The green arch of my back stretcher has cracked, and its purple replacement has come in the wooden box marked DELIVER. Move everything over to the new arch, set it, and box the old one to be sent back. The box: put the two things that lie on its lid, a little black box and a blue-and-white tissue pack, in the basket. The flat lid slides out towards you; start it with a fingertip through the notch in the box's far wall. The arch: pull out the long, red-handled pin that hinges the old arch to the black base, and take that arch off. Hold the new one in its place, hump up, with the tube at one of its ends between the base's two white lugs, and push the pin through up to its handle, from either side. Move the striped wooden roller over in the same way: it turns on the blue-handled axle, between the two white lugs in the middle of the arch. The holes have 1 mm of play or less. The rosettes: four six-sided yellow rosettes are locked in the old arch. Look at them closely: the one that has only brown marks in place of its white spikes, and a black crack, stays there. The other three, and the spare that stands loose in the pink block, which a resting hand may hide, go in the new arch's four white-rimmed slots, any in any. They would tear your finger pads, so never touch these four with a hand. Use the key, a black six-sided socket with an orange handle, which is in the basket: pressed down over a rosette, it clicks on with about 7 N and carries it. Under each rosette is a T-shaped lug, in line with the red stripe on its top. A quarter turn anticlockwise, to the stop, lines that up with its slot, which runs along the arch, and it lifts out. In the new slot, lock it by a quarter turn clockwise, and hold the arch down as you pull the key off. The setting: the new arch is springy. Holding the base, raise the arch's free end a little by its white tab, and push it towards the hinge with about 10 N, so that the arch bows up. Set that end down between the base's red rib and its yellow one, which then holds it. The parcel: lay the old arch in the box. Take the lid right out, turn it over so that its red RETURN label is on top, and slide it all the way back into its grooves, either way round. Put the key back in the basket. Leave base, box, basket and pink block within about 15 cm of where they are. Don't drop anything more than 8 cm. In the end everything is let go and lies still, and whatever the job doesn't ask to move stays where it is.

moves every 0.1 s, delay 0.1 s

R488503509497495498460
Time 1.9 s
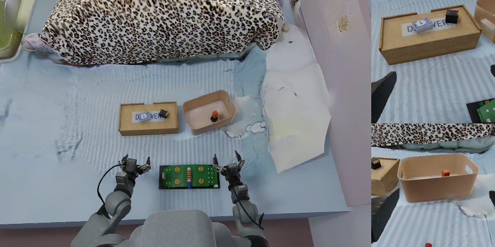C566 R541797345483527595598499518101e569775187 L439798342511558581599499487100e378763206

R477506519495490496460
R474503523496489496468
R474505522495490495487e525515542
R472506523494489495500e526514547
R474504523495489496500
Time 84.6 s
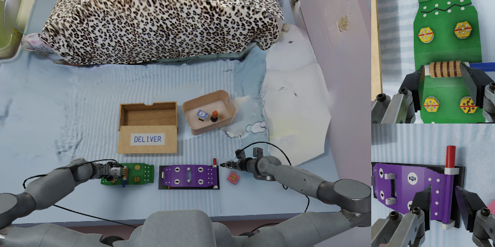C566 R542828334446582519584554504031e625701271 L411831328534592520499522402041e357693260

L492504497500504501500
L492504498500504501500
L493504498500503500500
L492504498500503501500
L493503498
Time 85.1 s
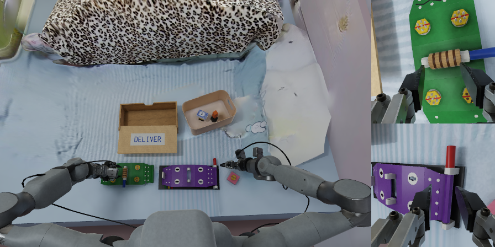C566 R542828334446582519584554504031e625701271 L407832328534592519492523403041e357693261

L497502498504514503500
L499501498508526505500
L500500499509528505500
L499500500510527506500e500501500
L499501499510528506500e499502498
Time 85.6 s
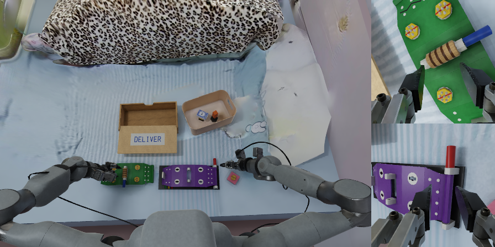C566 R542828334446582519584554504031e625701271 L406833328534593518452533419041e358692263

L504500499510528504500
L503500500510528505500
L501500500510528506500
L502500499510528505500
L502499498510528505500
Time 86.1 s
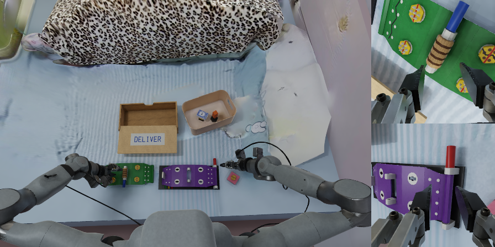C566 R542828334446582519584554504031e625701271 L406833329534592518418538457041e358692263

L502500498510528505500
L503500499510528505500
L502500498505516503500
L502500498501503500500
L502500499
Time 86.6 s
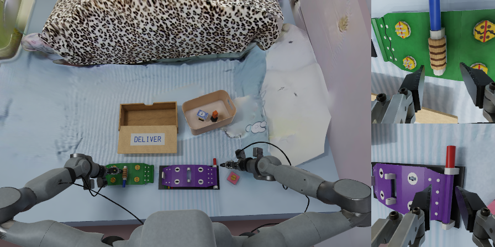C566 R542828334446582519584554504031e625701271 L406833329534592518406535499041e359692265

L501500499
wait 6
L504508501
L507515502
L508519503
L507520504
L507520504
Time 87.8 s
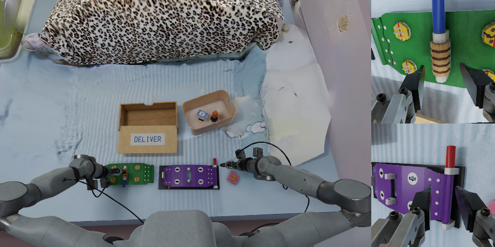C566 R542828334446582519584554504031e625701271 L409838330535592518407536499041e361693270

L507520504
L504512502499501500460
L501504501499501500460
L499500502500500500471
L500500502501500500475
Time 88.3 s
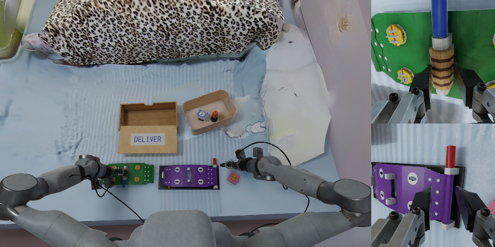C566 R542828334446582519584554504031e625701271 L412844331535592517407536499026e363696276

L500500502501500500474
L500500501500500500474
L500491501
L500481501
L501464503
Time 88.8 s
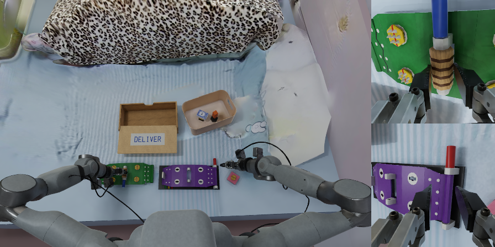C566 R542828334446582519584554504031e625701271 L411842330535592517406535499026e363695275

L502452503
L503467505
L503487505
hold
hold
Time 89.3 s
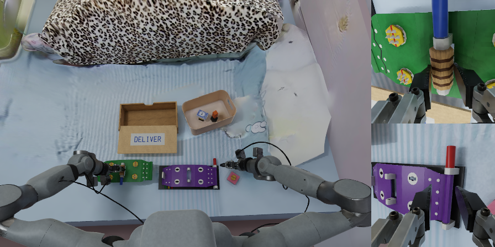C566 R542828334446582519584554504031e625701271 L411829331535592517407536499026e360689265

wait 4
L505486502
L510472504
L513465506
L520472508
L528480510e512480517
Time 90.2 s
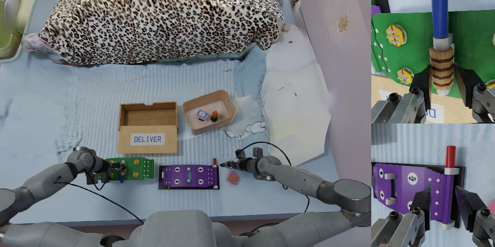C566 R542828334446582519584554504031e625701271 L416818332535592517407535498026e361685264

L526486509e514480521
L525494508
L529500509
L535500510
L535500511
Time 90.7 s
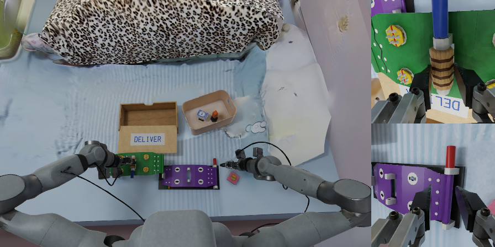C566 R542828334446582519584554504031e625701271 L431815338535592517407536498026e367679275

L536500511
L536500511
L535501511
L535501511
L534500513
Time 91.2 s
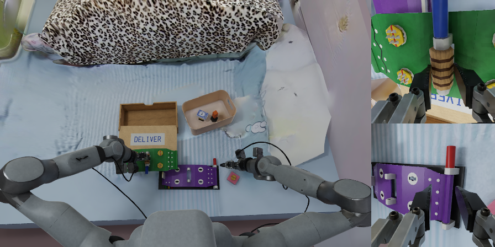C566 R542828334446582519584554504031e625701271 L447815342535592517407536498026e376679287

L535500513
L535500514e518507522
L535500513e517509521
L535500514
L536499514
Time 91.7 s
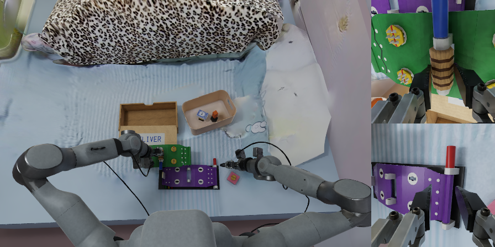C566 R542828334446582519584554504031e625701271 L467815348535592517407535498026e387681300

L535499514
L535500514
L535500514
L535500514
L535499515501499500490e522511516
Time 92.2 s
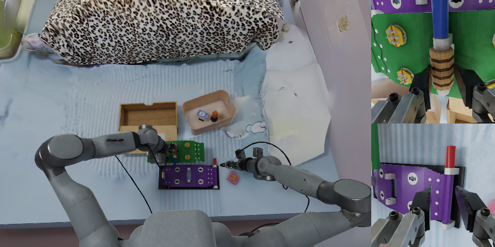C566 R542828334446582519584554504031e625701271 L484815353535592517406535499026e400683309

L535500515e521513515
L536499514
L536499514
L536499515
L536499515
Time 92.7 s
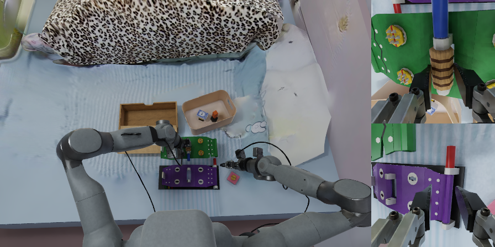C566 R542828334446582519584554504031e625701271 L500815358534592517406535498026e411688315

L535499515e519521511
L535499516e517525510
L537499514
L538502513
L536505514e524526508
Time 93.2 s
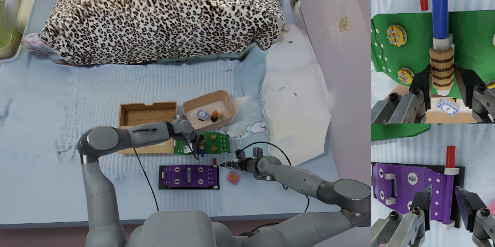C566 R542828334446582519584554504031e625701271 L519815365534592517406535498026e423697320

L528506512e516529506
L518517508
L510530505
L505531502e505533501
L502532501e501537499
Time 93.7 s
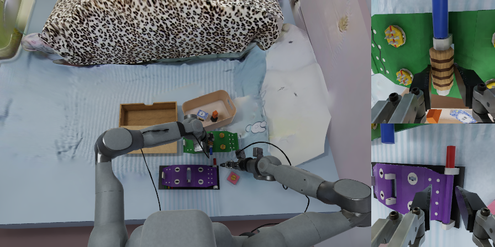C566 R542828334446582519584554504031e625701271 L527825368534592518406534499026e431709322

L503533501
L501537501
R493504511 L501530500
R488507521 L499522501e499527496
R487507522 L500515502e496526495
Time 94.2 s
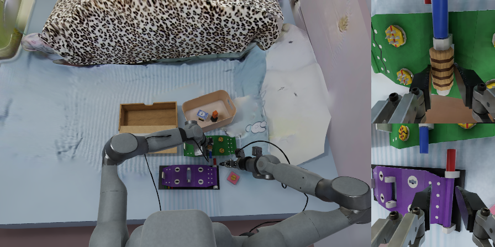C566 R540829338446582519584554503031e623701275 L528839368534592518406534499026e432722322

R494506512 L501509500
R495505509 L501505500
R493505510 L501504502
R492503512 L501504502e497514496
R494503509e496506507 L501504501e496516496
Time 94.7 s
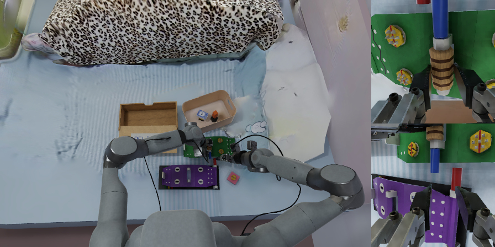C566 R536831344446582519584554503031e618702284 L528843368534592518406535499026e431728320

R495503507e497506505 L502503499
R496504505 L501502501
R496503505 L500502502
R496503505 L501502501
R496502505 L502502500e498513496
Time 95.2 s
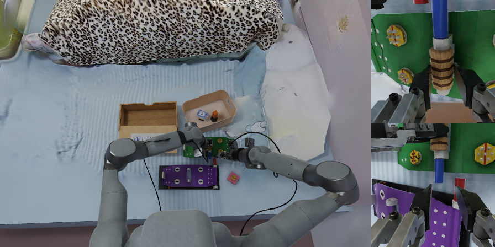C566 R535832348446582519584554504031e617703287 L528844368534592518406535498026e431732319

R497501503 L502502500e497512496
R498501501 L501501500
R498501499
R498500499
R498500499
R498500499
R498500499
R498500499
R498500499
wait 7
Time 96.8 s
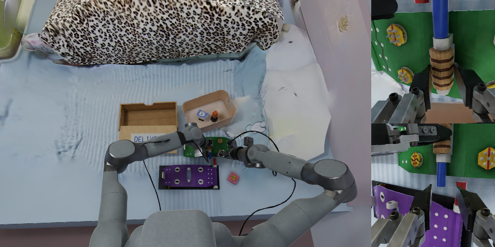C566 R534833349446582519584554504031e615704289 L528844368535592518406535498026e430734318

R495507501
R490514503499501500500
R491516504
R495514504
R496512504
R498507503
